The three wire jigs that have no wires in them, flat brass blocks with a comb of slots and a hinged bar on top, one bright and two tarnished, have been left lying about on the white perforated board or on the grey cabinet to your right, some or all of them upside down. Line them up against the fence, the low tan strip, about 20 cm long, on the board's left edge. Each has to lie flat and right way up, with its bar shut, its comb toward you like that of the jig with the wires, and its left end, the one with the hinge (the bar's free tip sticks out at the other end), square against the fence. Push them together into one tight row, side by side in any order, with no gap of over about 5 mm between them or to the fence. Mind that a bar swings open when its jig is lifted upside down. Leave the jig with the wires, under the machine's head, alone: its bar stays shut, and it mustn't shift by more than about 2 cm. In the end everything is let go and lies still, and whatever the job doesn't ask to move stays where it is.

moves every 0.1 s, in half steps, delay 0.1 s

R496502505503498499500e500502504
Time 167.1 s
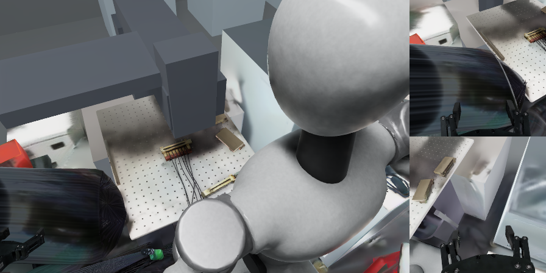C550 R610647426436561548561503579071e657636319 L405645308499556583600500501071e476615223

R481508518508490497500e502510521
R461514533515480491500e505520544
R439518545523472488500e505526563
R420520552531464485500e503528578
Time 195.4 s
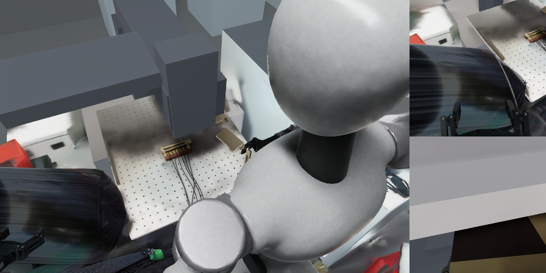C550 R536673381417482447554500416033e637621402 L405645308499556583600500501071e476615223

hold
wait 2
R502502501508500486500
R502504501518500473500
R501496507522502470500
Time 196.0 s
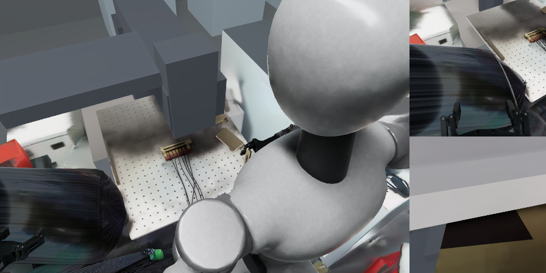C550 R536675380417491445555499416035e639618401 L405645308499556583600500501071e476615223

R499492506522502470500
R501492507522502470500
R499492506522500470500
R498492505522500470500
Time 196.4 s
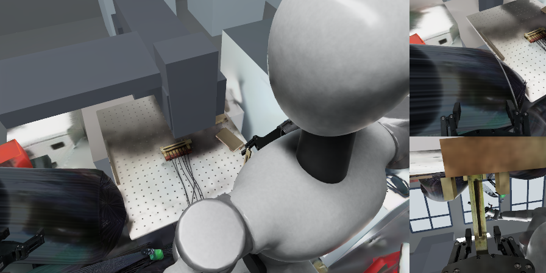C550 R537675380418520446554499416035e648609396 L405645308499556583600500501071e476615223

R498490505523500473500
R500490504523500473500
R498492504522500470500
R498492505522500470500
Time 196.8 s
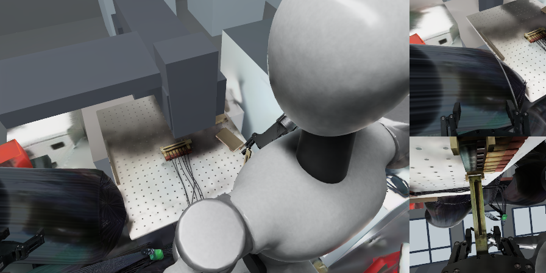C550 R538676381426546451554499416035e652604392 L405645308499556583600500501071e476615223

R498490505523500473500
R498492504523500473500
R497492501522498470500
R496492500522498470500
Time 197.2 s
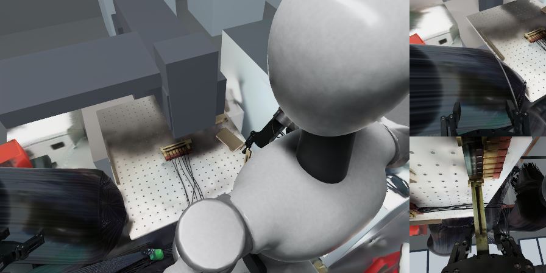C550 R539675382440569461554499416035e651602393 L405645308499556583600500501071e476615223

R495492502523498473500
R496494500521498472500
R497494501522498470500
R497494501522496470500
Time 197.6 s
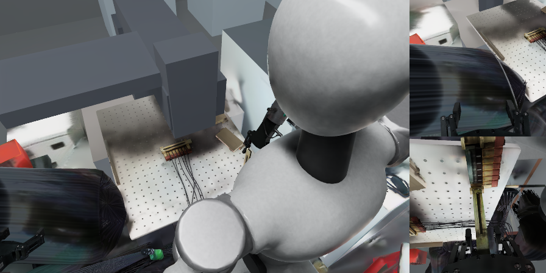C550 R539675382458587473553499415035e643599400 L405645308499556583600500501071e476615223

R496494500522496470500
R494494499514498484500
R494494499e482482507
Re497486501
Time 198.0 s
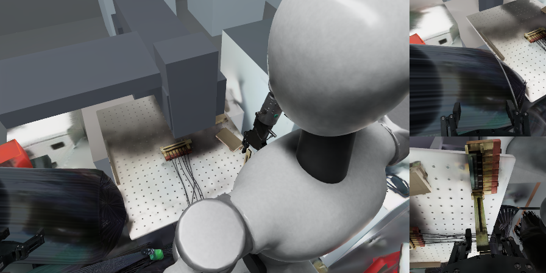C550 R538674382473595482554500416035e631596408 L405645308499556583600500501071e476615223

hold
hold
hold
R496500498
R491500496
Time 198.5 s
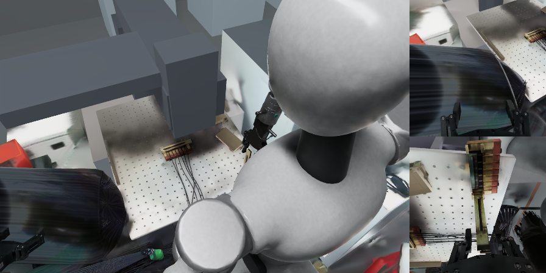C550 R538674382473595483554500416035e631594408 L405645308499556583600500501071e476615223

R493500497500500500495
R498500499500500500495
R500500500500500500494
R500500500500500500494
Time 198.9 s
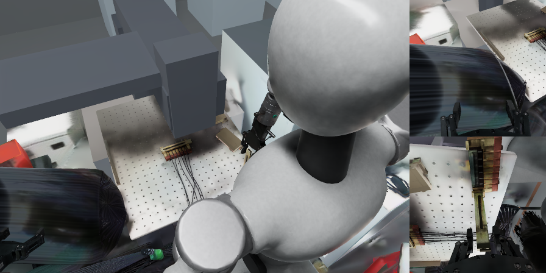C550 R537674381473595483555501416030e630594408 L405645308499556583600500501071e476615223

R500500500500500500494
R500500500500500500494
R500500500500500500494
R500500500500500500494
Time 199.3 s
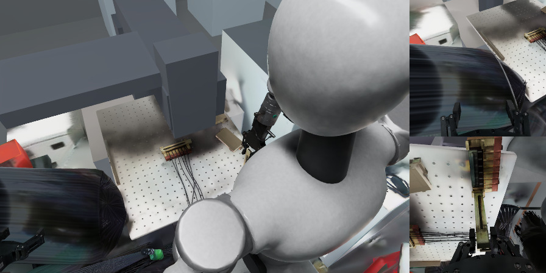C550 R537674381473595483555501416022e630594408 L405645308499556583600500501071e476615223

R500500500500500500494
R500500500500500500494
R500500500500500500494
R500500500500500500495
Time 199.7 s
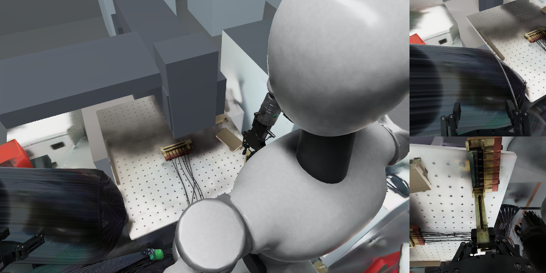C550 R537674381473595483555501416018e630594408 L405645308499556583600500501071e476615223

R500500500500500500495
R505500504493500512507
R509502508483500523500
R514506513480502526500
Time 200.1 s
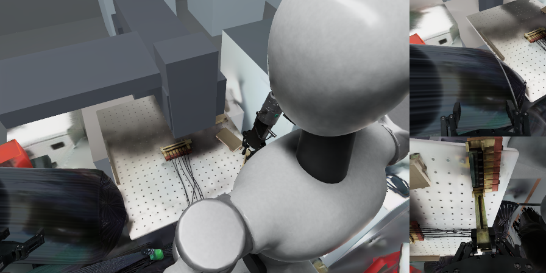C550 R537674382467592479556501417018e634595406 L405645308499556583600500501071e476615223

R510508511480502526500
R509510510480500526500
R509512510480500526500
R507514510480502526500
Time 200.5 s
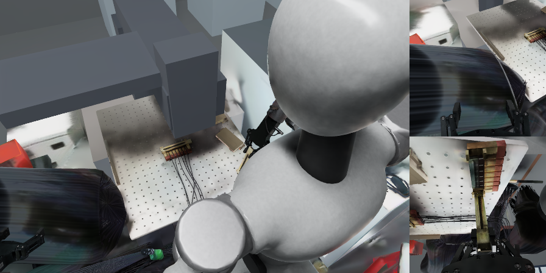C550 R538675383449579466557501418018e646599397 L405645308499556583600500501071e476615223

R506516507480500526500
R504520506480500526500
R502522505480500526500
R500522504479500523500e485504513
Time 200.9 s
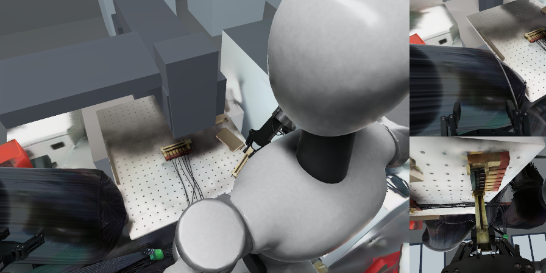C550 R538677385434561455558502418018e650602394 L405645308499556583600500501071e476615223

R500524504480498522500e478506521
R502518505489498515500
R501518503491500511500
R498514499487500514500
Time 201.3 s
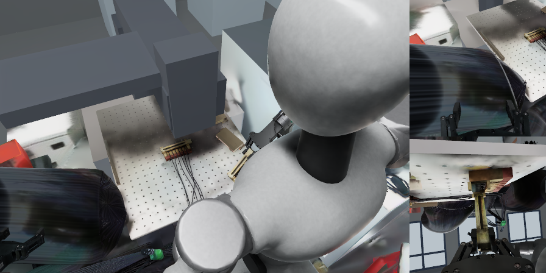C550 R537680385427544448559501419018e647604397 L405645308499556583600500501071e476615223

R500516500487500514500
R502514501492498509500
R502514501492498508500
R500512500492500509500
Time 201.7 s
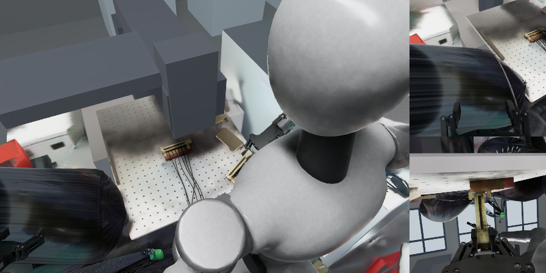C550 R537682386424533445559501419018e643606400 L405645308499556583600500501071e476615223

R501514498492500508500
R501512498492500508500
R500510500492498508500
R501510498493498506500
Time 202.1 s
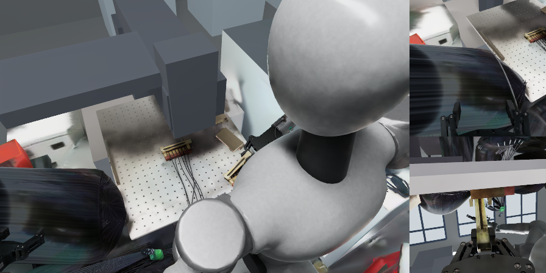C550 R536684386422525443559501419018e640609402 L405645308499556583600500501071e476615223

R501508498
R503506499496500505500
R500506500495500507500
R500508500496500505500
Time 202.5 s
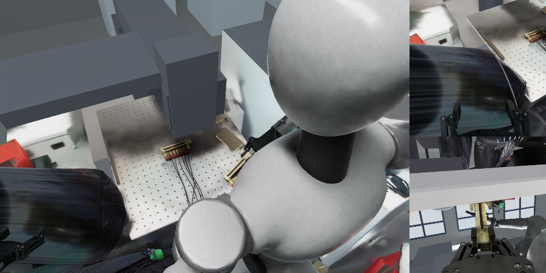C550 R536685386421520442560501420018e638611403 L405645308499556583600500501071e476615223

R500506500496500505500
R500506500495500507500
R500508500495500507500
R500508500495500507500
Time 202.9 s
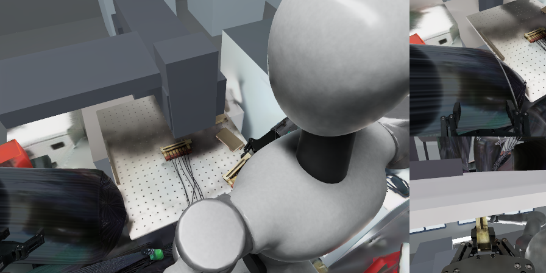C550 R536686386420515441560500420018e636614404 L405645308499556583600500501071e476615223

R500508500495500507500
R500506500496498505500
R500504500497498503540
R499502502499500502540
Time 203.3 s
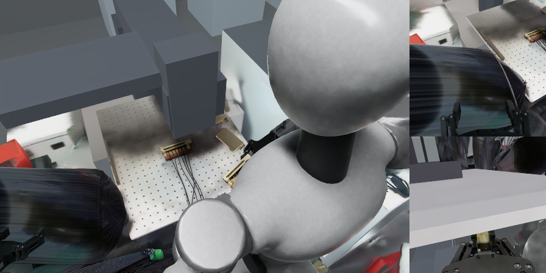C550 R536687386420509440560500420023e633617405 L405645308499556583600500501071e476615223

R500502500500500500540
R500500500500500500522
R500500500500500500510
hold
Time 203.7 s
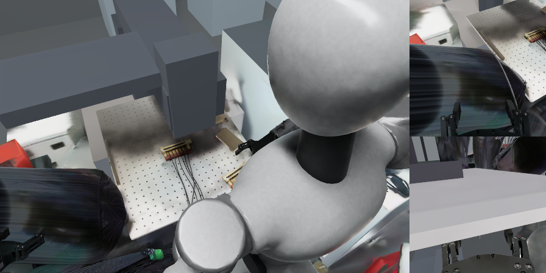C550 R536687386420509440560500420069e633617405 L405645308499556583600500501071e476615223

hold
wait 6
R494498508500504500500e500498500
R476488531498514499500e500494500
R451476562496528498500e498488504
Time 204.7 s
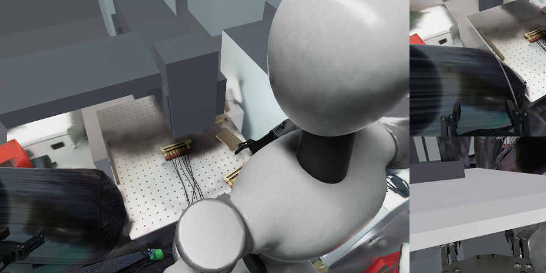C550 R535687388419509442558500418070e633617405 L405645308499556583600500501071e476615223

R434464591496540498500e498482505
R428456615495548498500e498478505
R430450635493554497500e498476505
R437450647491558496500e497474507
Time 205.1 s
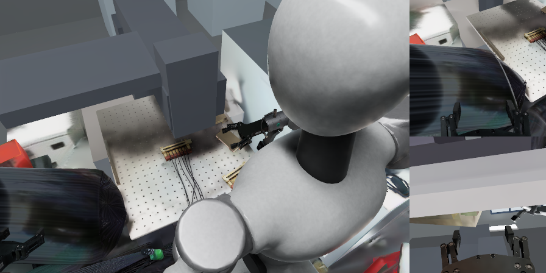C550 R521680408405509471529495404070e633613406 L405645308499556583600500501071e476615223

R453452652489560495500e498472505
R470458648490560493500e498470505
R487464639489558491500e498470504
R501470623488552488500e499470502
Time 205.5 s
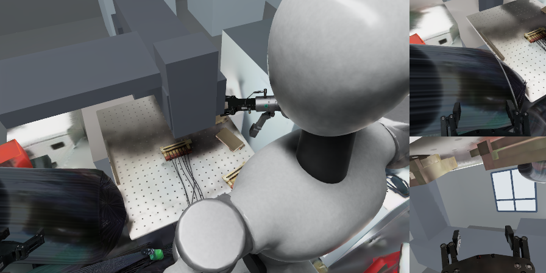C550 R513672440402514515483486402070e632608407 L405645308499556583600500501071e476615223

R513476604488546488500e501472503
R519482585490540489500e500476500
R522488564491534490500e500480500
R518490543495524491500e500484500
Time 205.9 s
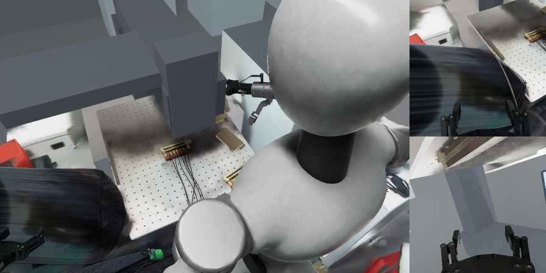C550 R516669461414525544450481415070e632603407 L405645308499556583600500501071e476615223

R512494523498512495500e500490500
R505496509e500496500
R503500503
hold
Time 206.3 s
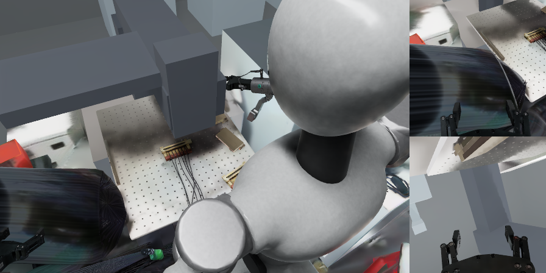C550 R517668465419529551443481420070e632601408 L405645308499556583600500501071e476615223

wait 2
R498500499498502499500e497498501
R485504494493506497500e486496507
R468510479487508494500e472492514
R453516462484510491500e457486518
R450526445481512483500e446482522
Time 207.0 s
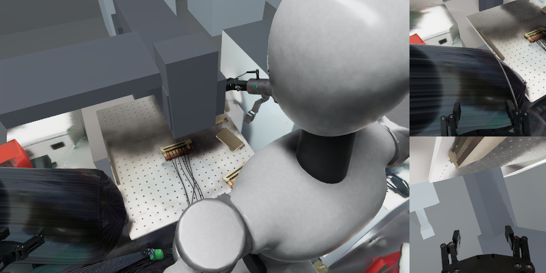C550 R514670464423535554437478425070e628600409 L405645308499556583600500501071e476615223

R454536425478510475500e438476521
R466542409479510469500e432470520
R484546397482508461500e427468516
R505546389485504454500e427466512
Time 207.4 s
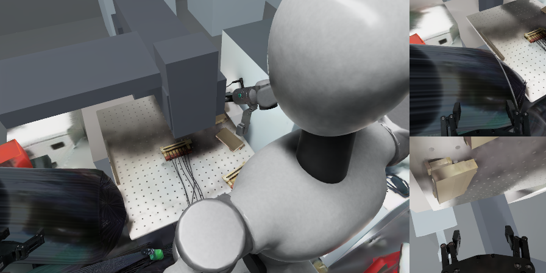C550 R508679449439558554425481436070e616595413 L405645308499556583600500501071e476615223

R528540392489502451500e431464507
R542530398493498451500e436464502
R553520414498496455500e442466498
R551510433502496461500e451472496
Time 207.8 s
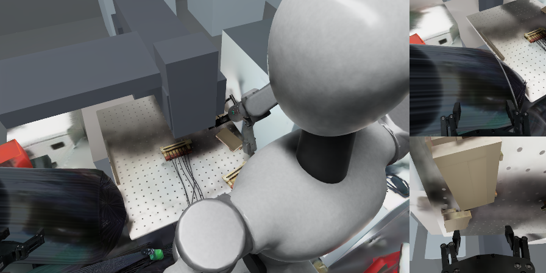C550 R516687427466580550421504439070e602589415 L405645308499556583600500501071e476615223

R544504454503496469500e462480496
R525500474502498481500e477488497
R508498491501498494500e490494498
hold
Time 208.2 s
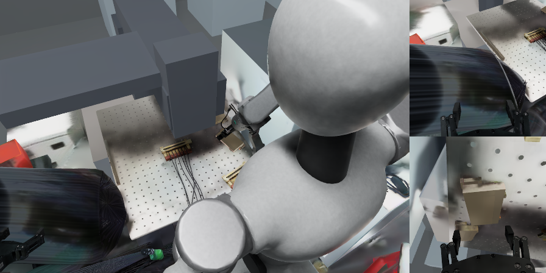C550 R524688419481585550424519438070e596585414 L405645308499556583600500501071e476615223

hold
hold
hold
L504502506e499502502
L515504522503506499500e494508504
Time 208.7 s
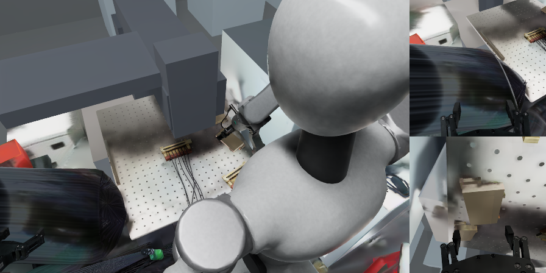C550 R524688419481585550424519438070e596584414 L405645308499556583600500501071e476615223

L531508544508514497500e487516510
L547510567511522496500e479522513
L566508584513528495500e474528519
L582502597516534494500e470532524
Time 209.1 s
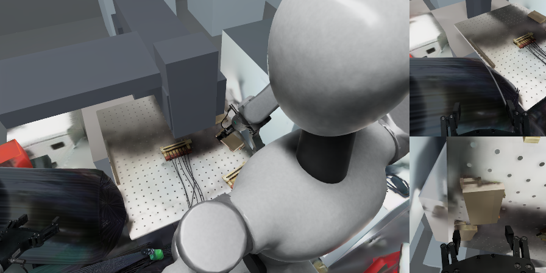C550 R524688419481585550424519438070e596584414 L412647318510551585599498490071e473618225

L598496604518538495500e466532529
L613490606519542495500e461532533
L627482604521546496500e457530538
L639474596521550498500e453526543
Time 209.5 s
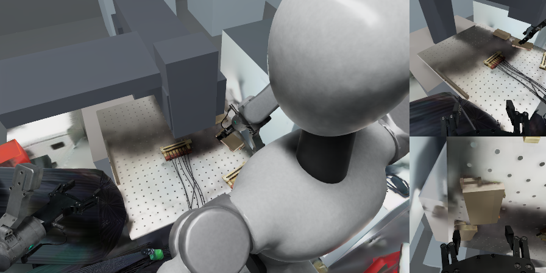C550 R524688419481585550424519438070e596584414 L433646339536539585593497462071e466625231

L648468580520552500500e452520544
L652462562520552500500e454512545
L653462543518552499500e454506545
L651464525514552502500e454500545
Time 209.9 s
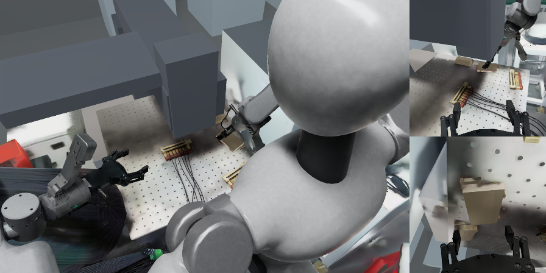C550 R524688419481585550424519438070e596584414 L463640354565528571573504432071e457628239

L644468506512550503500e457492542
L632472488512548503500e461486540
L621478474510544502500e466482533
L607482466507540503500e469478530
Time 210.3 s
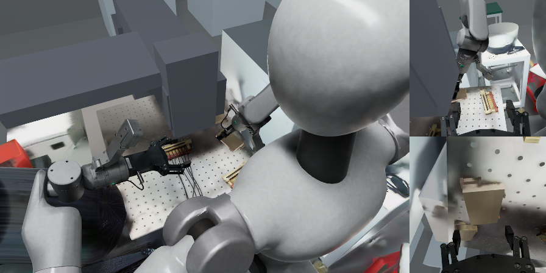C550 R524688419481585550424519438070e596584414 L492634354586523546545511411071e449627248

L591486461505536504500e473478525
L577490459503530503500e478476521
L564492458504526502500e483478514
L552494462502522501500e486480511
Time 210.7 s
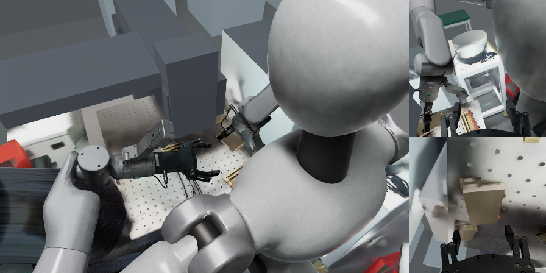C550 R524688419481585550424519438070e596584414 L510632346594524525522515404071e444622253

L538496469501518503500e489482510
L526498476501512503500e493486506
L515498485500506500500e497492503
L507498494e499498502
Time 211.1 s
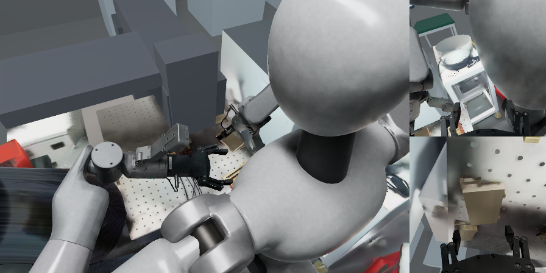C550 R524688419481585550424519438070e596584414 L516631341596524515511515402071e442619254

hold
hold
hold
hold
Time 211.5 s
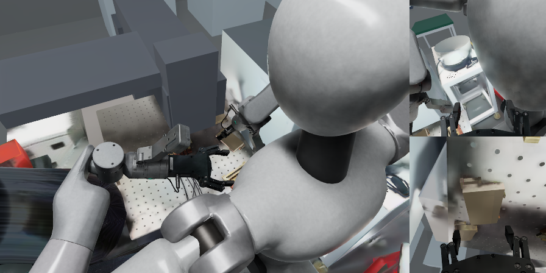C550 R524688419481585550424519438070e596584414 L517631340596524514511515402071e442619254

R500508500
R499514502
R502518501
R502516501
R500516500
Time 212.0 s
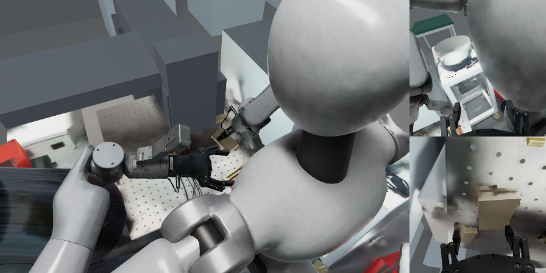C550 R524690420480584550424519438070e595585414 L517631340596524514511515402071e442619254

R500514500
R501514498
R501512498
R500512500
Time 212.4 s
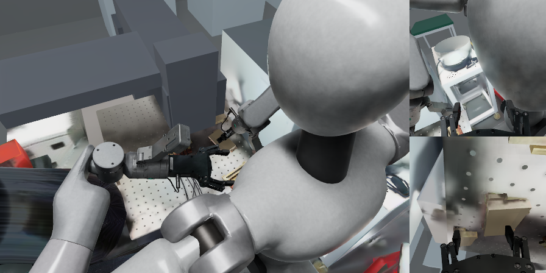C550 R524693420480584550424519438070e594587414 L517631340596524514511515402071e442619254

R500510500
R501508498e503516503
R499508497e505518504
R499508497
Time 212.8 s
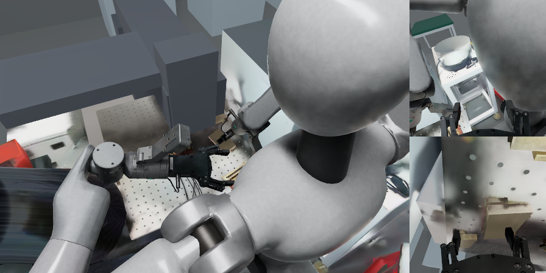C550 R524694420480584550424519438070e594588415 L517631340596524514511515402071e442619254

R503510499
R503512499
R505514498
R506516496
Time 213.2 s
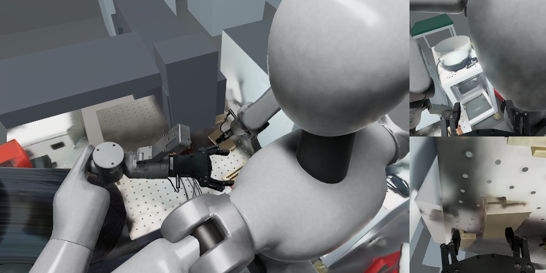C550 R523694420479584551424519438070e594590415 L517631340596524514511515402071e442619254

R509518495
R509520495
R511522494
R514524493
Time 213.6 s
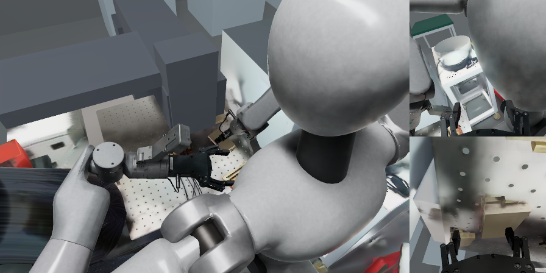C550 R522694421478583551424518438071e594590415 L517631340596524514511515402071e442619254

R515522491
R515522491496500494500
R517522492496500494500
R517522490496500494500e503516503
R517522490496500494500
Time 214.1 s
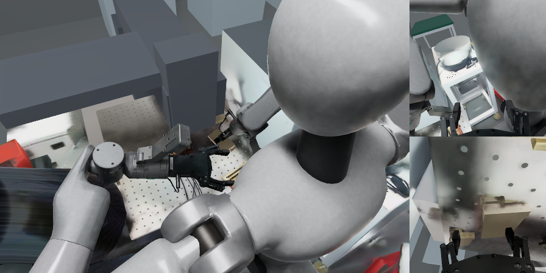C550 R522694421478583551424519438071e594590415 L517631340596524514511515402071e442619254

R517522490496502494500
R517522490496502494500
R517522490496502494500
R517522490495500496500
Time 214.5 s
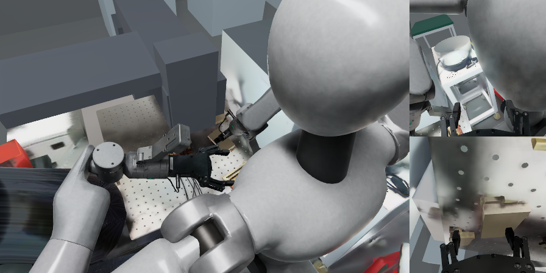C550 R522694421478583552424519438071e594591415 L517631340596524514511515402071e442619254

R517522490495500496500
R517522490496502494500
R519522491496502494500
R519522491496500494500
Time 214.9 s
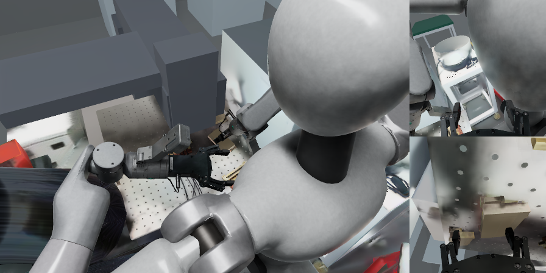C550 R521694421478583552424519438071e594591415 L517631340596524514511515402071e442619254

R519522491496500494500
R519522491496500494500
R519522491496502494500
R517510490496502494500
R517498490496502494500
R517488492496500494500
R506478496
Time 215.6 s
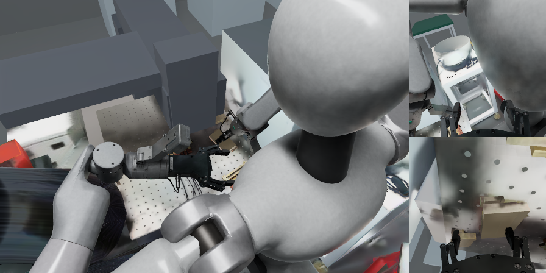C550 R523694420480584551424519438071e595590415 L517631340596524514511515402071e442619254

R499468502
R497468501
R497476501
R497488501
